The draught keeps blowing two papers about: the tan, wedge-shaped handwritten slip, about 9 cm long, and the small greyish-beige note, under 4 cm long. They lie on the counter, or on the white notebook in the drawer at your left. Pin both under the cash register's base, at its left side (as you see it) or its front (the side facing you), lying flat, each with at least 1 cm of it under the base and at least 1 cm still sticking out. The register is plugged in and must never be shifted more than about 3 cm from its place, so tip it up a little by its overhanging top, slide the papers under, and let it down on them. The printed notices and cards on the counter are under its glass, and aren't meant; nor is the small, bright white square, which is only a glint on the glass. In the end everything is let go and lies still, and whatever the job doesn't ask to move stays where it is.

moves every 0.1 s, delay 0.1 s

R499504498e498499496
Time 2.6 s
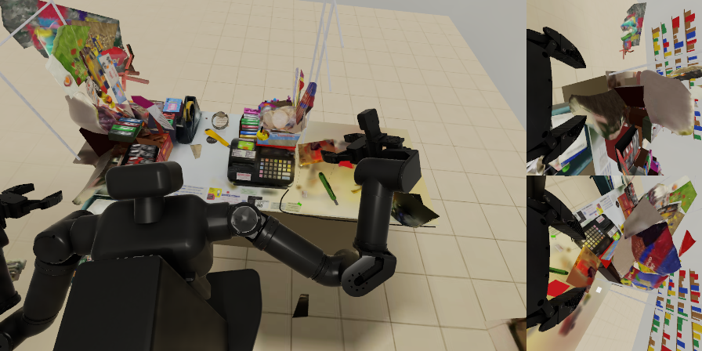C556 R554673401453560565580498560106e552672293 L307705374518557580597502476105e332707267

R498516493498502499500e493497485
R495532485495504499500e486491471
R491543477492505499500e479482460
R488547470490507498500e471472454
R485545465490509498500e464461452
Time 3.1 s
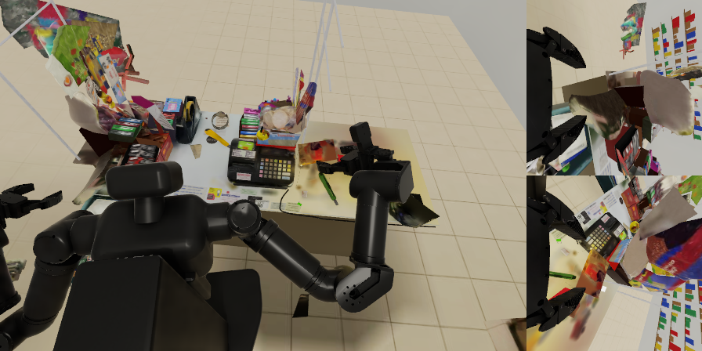C556 R551687393459565564585501553106e544665280 L307705374518557580597502476105e332707267

R483539462490511499500e458452456
R483533462490512499500e455446464
R485525466491513498500e455445474
R488519472492513498500e459449484
R492513479494510498500e467459492
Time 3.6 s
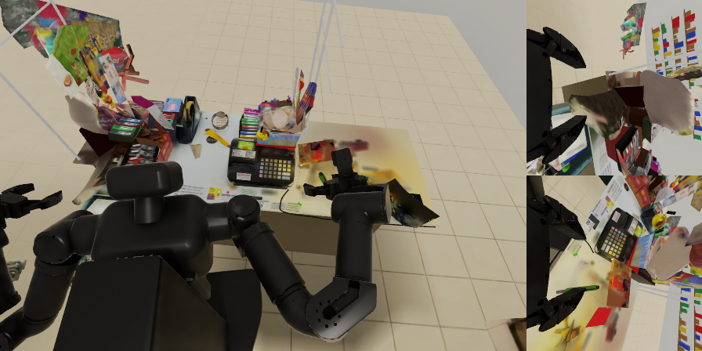C556 R545700377476574563595504532106e526644263 L307705374518557580597502476105e332707267

R495508486496506498500e480474497
R497504493498503499500e491488499
R498502498
hold
hold
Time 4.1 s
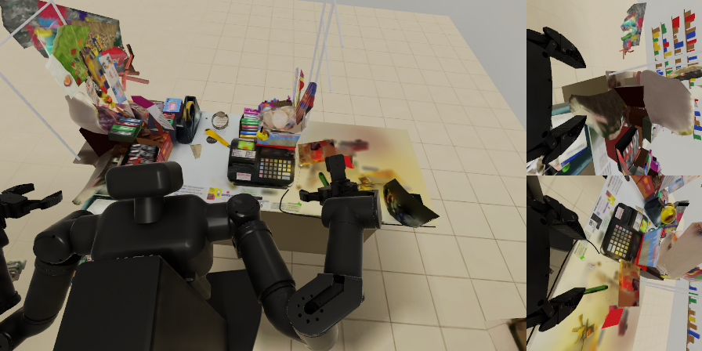C556 R544702374480576562596503527106e519636261 L307705374518557580597502476105e332707267

hold
R499506503501502501460
R499511505502504501460
R497513506504504501460
R497513507504504500460
R497513507504504500463
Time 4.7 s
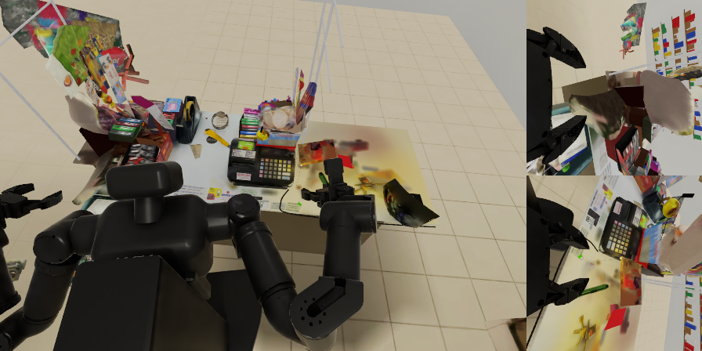C556 R544707376485574566598502521061e519640260 L307705374518557580597502476105e332707267

R497509505503503501473e501518496
R498509505503503501485e500519495
R499511506504504500495
R497513507504505501500
R497513507504505501500
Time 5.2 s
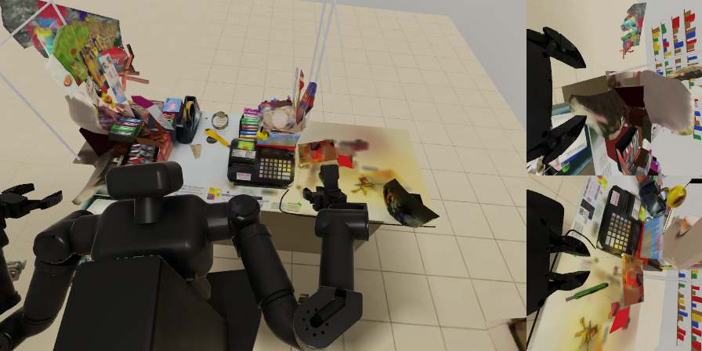C556 R543714379490569571599501513035e519648258 L307705374518557580597502476105e332707267

R497513507504504501500
R497509505503503501500
R497509505503503501500
R498511506504504500500
R497513506504505501500
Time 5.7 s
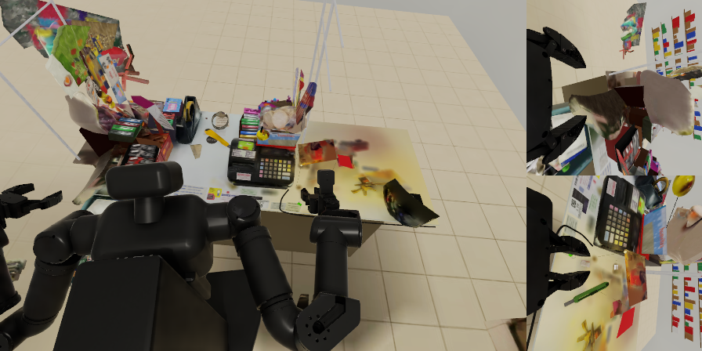C556 R543719381494566575600501507035e519654257 L307705374518557580597502476105e332707267

R497513507504505501500
R497513507504504501500e499509499
R497509505503503501500e501501500
R497511504502503501500
R498513505503504500500
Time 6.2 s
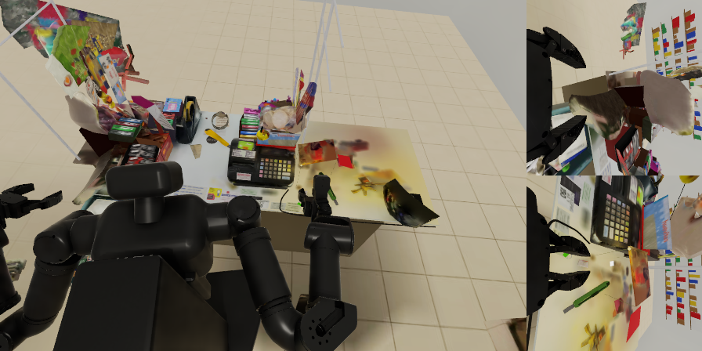C556 R542724384500561579600501499035e518660256 L307705374518557580597502476105e332707267

R497514507504504501500
R497513507504504501500e502507501
R498513507504505501500e504503502
R497513503502504501500
R498511501
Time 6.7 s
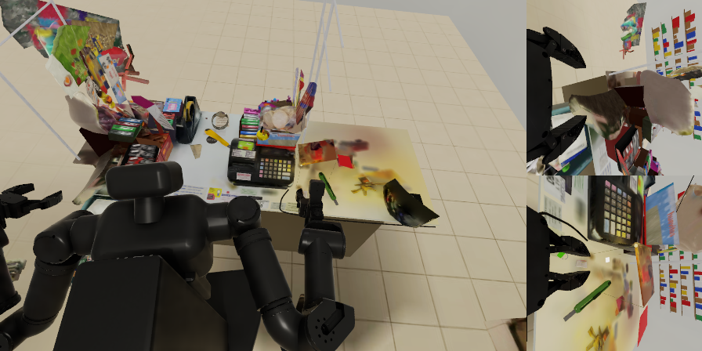C556 R541731387506556582600502491035e519663257 L307705374518557580597502476105e332707267

R499508502501501501500
R500507502e508493504
R500507501e510489504
R500509498
R501509498
